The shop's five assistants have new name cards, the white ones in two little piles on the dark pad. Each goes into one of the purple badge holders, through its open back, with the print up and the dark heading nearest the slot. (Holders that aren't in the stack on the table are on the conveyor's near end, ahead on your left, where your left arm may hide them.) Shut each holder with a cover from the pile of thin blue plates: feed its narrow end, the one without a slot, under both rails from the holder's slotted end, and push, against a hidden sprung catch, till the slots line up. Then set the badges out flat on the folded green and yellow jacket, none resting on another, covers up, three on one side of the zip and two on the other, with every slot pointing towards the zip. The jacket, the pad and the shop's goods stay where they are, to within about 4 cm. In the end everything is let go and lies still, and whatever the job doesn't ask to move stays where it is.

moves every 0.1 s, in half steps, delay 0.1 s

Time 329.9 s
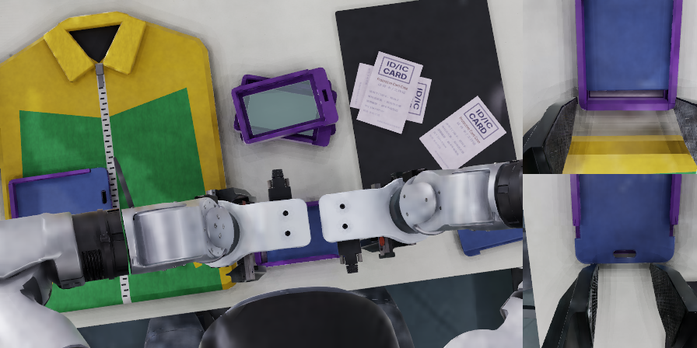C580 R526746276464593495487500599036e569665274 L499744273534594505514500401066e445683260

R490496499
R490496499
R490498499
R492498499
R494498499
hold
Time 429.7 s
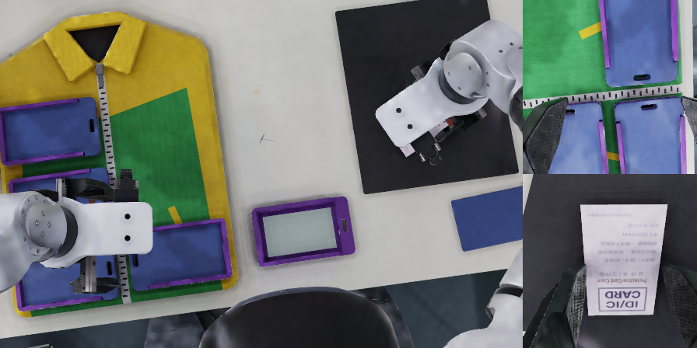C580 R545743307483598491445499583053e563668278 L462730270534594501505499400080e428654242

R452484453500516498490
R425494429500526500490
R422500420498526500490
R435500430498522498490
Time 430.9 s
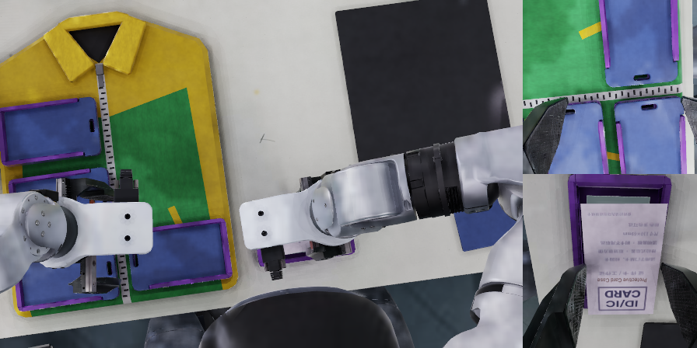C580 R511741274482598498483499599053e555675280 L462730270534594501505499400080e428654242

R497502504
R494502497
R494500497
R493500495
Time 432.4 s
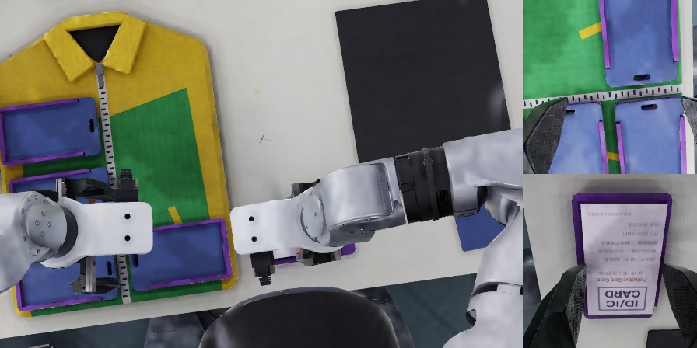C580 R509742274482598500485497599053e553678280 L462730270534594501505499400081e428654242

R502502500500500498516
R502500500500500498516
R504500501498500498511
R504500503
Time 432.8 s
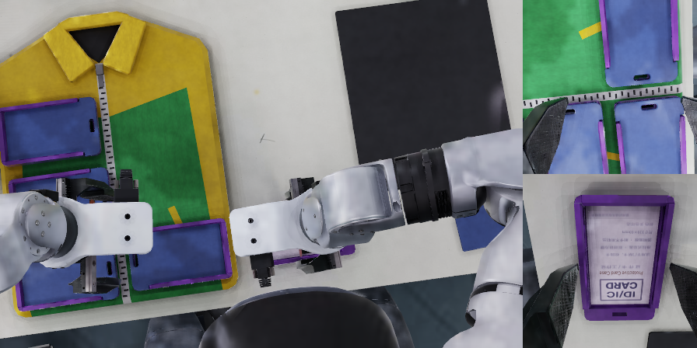C580 R509742274482598500484497599066e553678280 L462730270534594501505499400081e428654242

R502500502
hold
hold
hold
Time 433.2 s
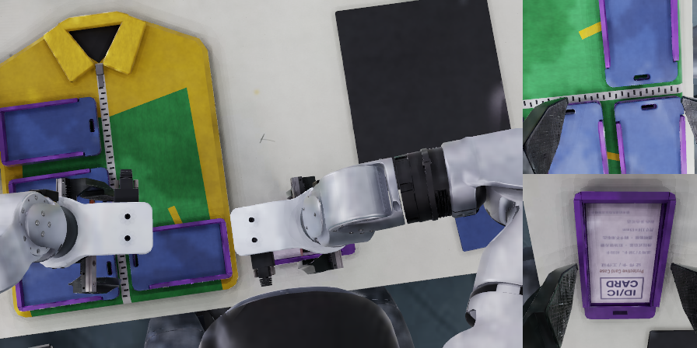C580 R510742274483598500485498599067e553677280 L462730270534594501505499400081e428654242

hold
R500492500
R500482500
R526484502499500504500
R552490503499498508500
R588498506498496514500 L526504502500498500500
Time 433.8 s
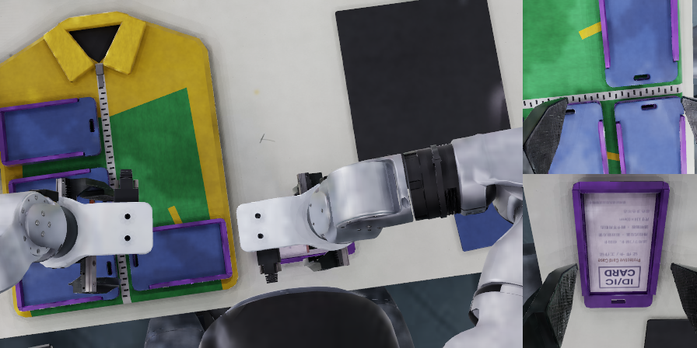C580 R513740275482598500486498599067e557675279 L462730270534594501505499400081e428654243

R605500501496490518500 L554508505500496500500
R617502498495488520500 L594510507500492500500
R614502494493484521500 L616512510500488500500
R616504494491484521500 L628514508498488500500
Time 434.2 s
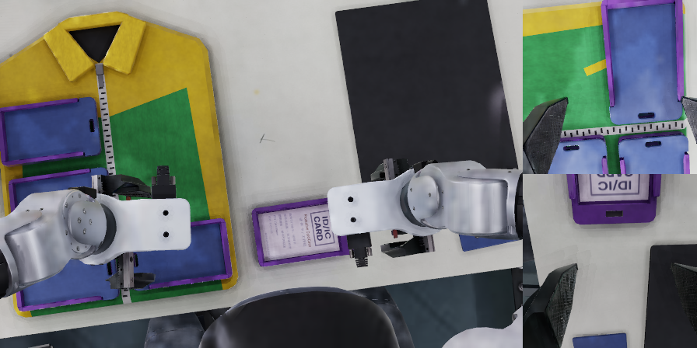C580 R534739278474597499487497599067e575664268 L473732272534594503506501400081e432656250

R621504499493486519500 L624514509498484502500
R619502500493488519500 L611512512500486502500
R617500504496490518500 L597512518502486502500e572554550
R594498503496492512500 L554516516502488502500e543544524
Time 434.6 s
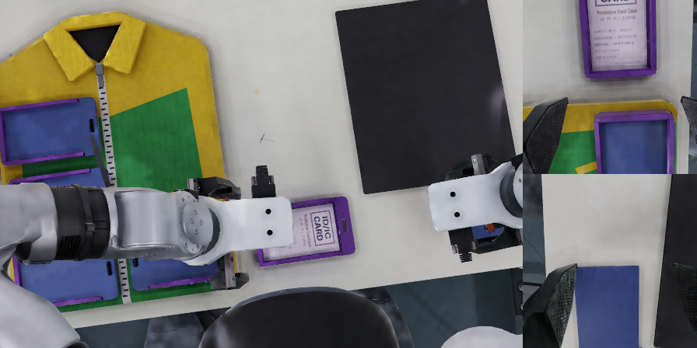C580 R555740279463593494481499598067e582660258 L496735272534594503511499401081e444664266

R578498503497496508500 L522518513502492502500
R543500498 L502510512
R525500497 L503504506
R513500496 L501500506
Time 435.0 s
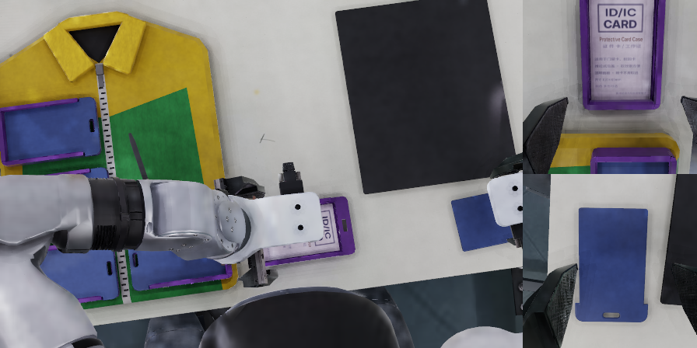C580 R565740280458591491477499597067e582662258 L501738273533594504515499401081e449670268

R509502493
R509504493
R509504493
R509502493
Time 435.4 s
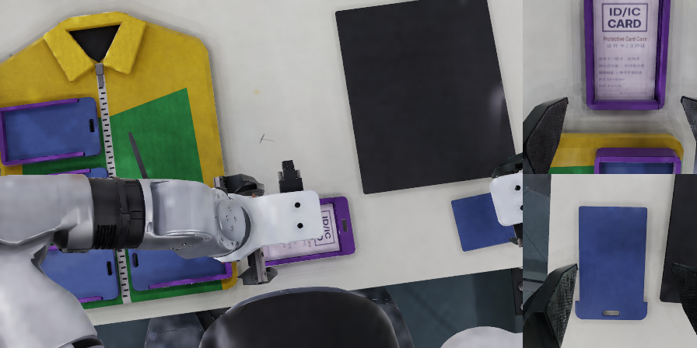C580 R566740280458590491478499597067e582663258 L501738274533594504515499401081e450670268

R505502495
hold
hold
hold
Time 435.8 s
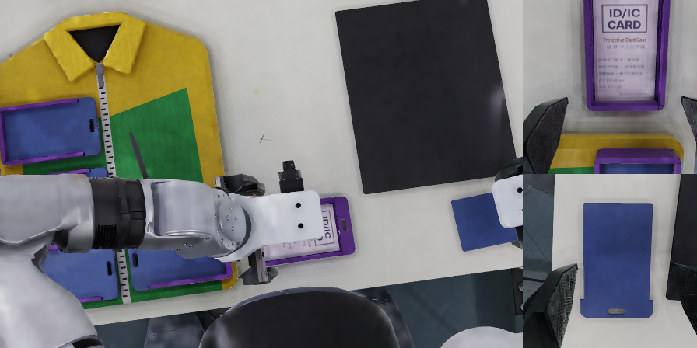C580 R567740279459591490478500598067e583663258 L501738274533594505515500401081e450670268

hold
R504510499
R506518499
R508520501
R504516501
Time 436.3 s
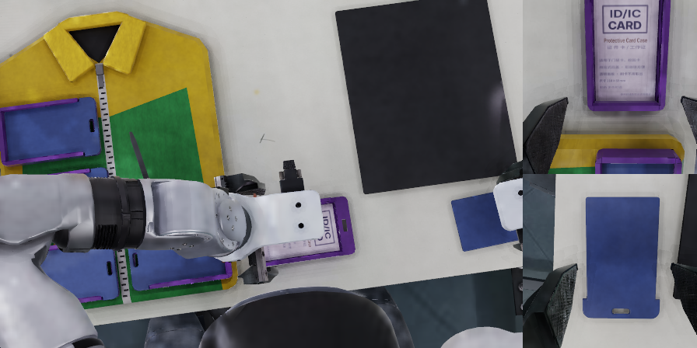C580 R567742278459591490478501598067e582664258 L501738274533594505515500401081e450670268

R504514503
R500516502
R500516502
R500516500
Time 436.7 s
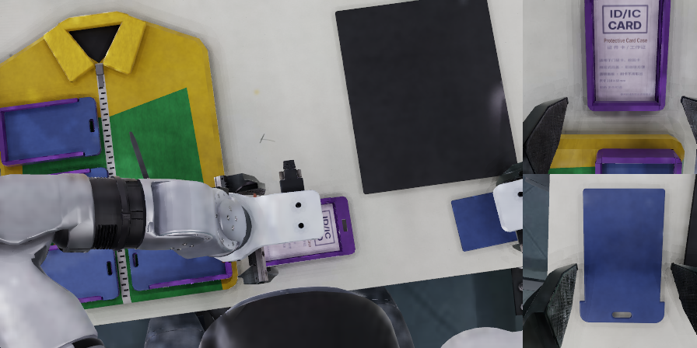C580 R568745279459591490478501598067e582667259 L501738274533594505515500401081e450670268

R500510502502500502480
R500506502502500500480
R498506500500500500489
R498506500500502498489
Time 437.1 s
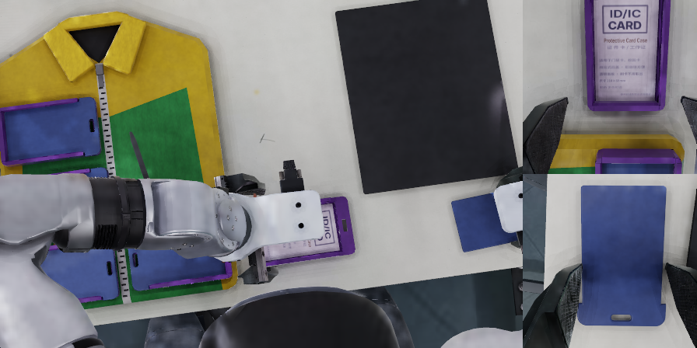C580 R568746279458590491478500598059e581668259 L501738274533594505515500401081e450670268

R498506500500500500489
R498506500
R498506500
R498506500
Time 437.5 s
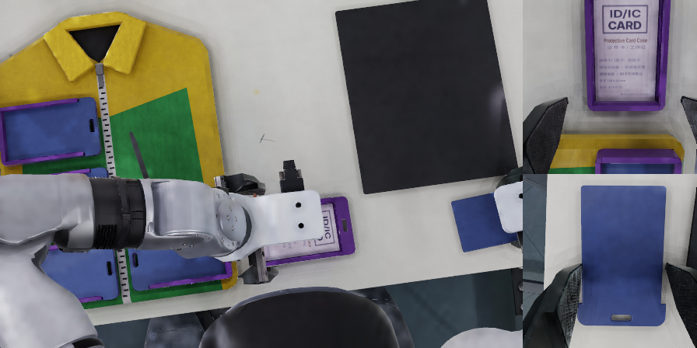C580 R568746279458590491478500598059e581668259 L501738274533594505515500401081e450670268

R498506500
R498506500
R498506500
R498506500
R498506500
R498494500 L492510497
R498482500 L487522494500498498500
R482478499 L488528496
R468480500498502498490 L490526499
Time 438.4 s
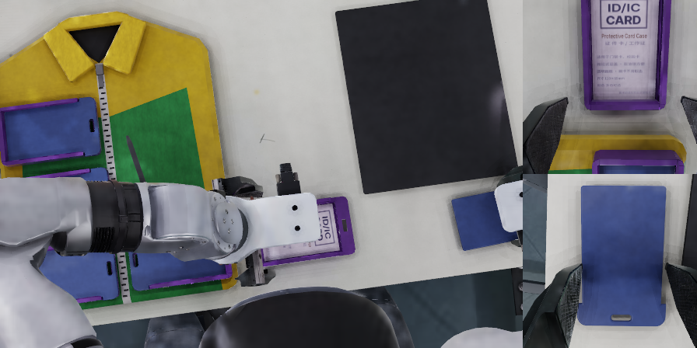C580 R568744279458590492479499598059e582666259 L500740273534594505515500401081e449671268

R422488497 L496522501
R386494494498504500490 L498520498
R372500492 L498514498
R376500493498504498490 L498506498
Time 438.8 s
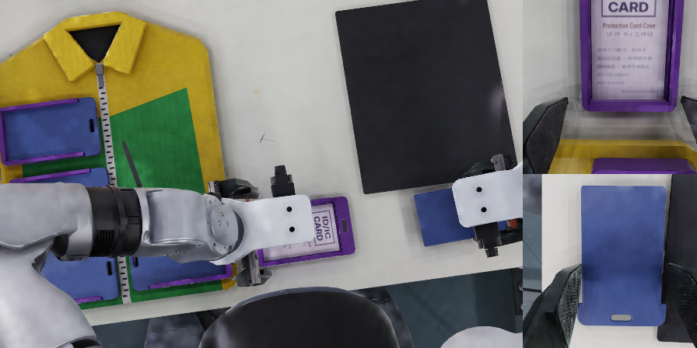C580 R554741279458590492481500598059e582662259 L500744274534594506516500401081e449673267

R403500499 L501502496498500500471
R434500499 L501502496498500500471
R467500502 L501502496498500500483
R481498503 L501502496500500500486
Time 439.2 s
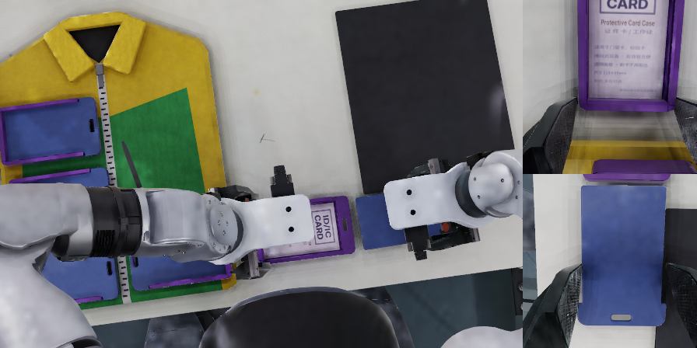C580 R540742278459591492483501599059e580663263 L500744274534594505516500401066e449673267

R487496504 L501502496500500500486
R487494504 L501502496498500500486
R487494504 L501502496
R487494504 L501502496
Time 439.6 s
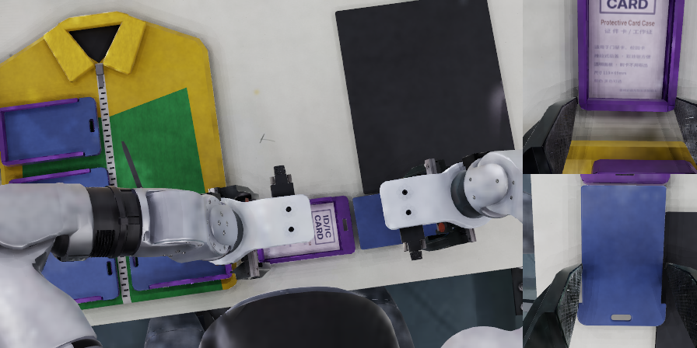C580 R539742278460591492484501599059e579663263 L500744274534594505516500401066e449673267

R492496503
R494498503
R496498501
hold
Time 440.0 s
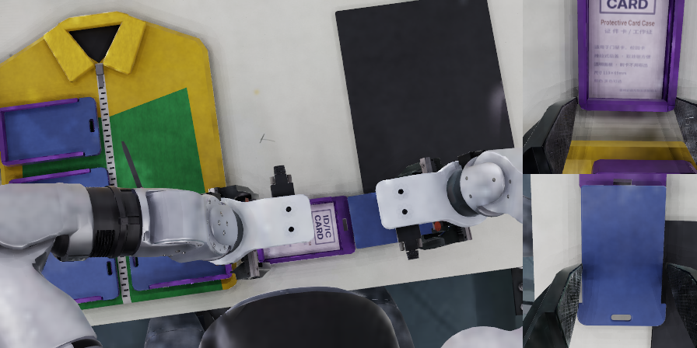C580 R538742279459591492483500598059e579664263 L500744274534594505516500401066e449673267

hold
hold
hold
R498504498500504500490
R495510495500506500490
